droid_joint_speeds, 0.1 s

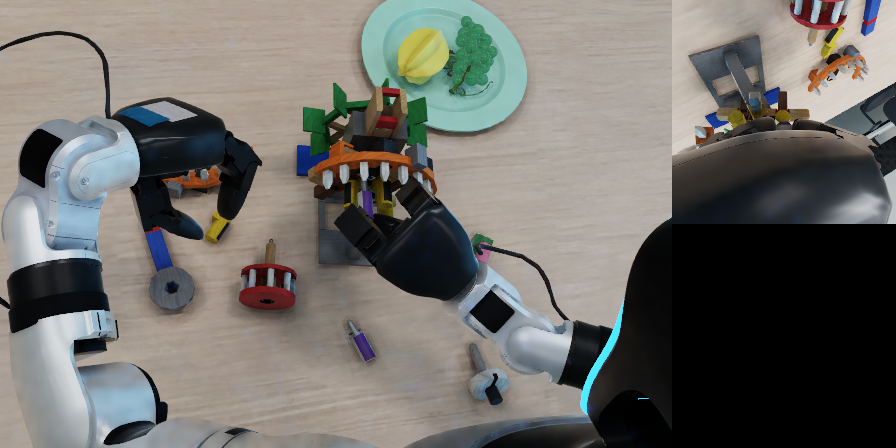R joints -45 -30 65 2 -89 27 -28, 290 45 127, 63 35 -69, 1 89 47, 13, tips -32 76 131, -33 95 124, -59 42 53. L joints -40 52 7 23 3 -41 -62, 256 206 183, -50 -37 -78, 59 -81 0, 20, tips 24 70 118, 25 97 120, 54 44 49. Camera 6 210 728, 41 -20 -89, -6 -98 19

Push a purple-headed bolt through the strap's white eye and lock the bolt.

[-0.08, 0.01, -0.04, 0.10, 0.08, -0.06, -0.06, 1.00, 0.000, 0.000, 0.000, 0.000, 0.000, 0.000, 0.000, 0.000, 0.000, 0.00, 0.00, 0.00, 0.00, 0.00, 0.00, 0.00, 0.73, 0.000, 0.000, 0.000, 0.000, 0.000, 0.000, 0.000, 0.000, 0.000]
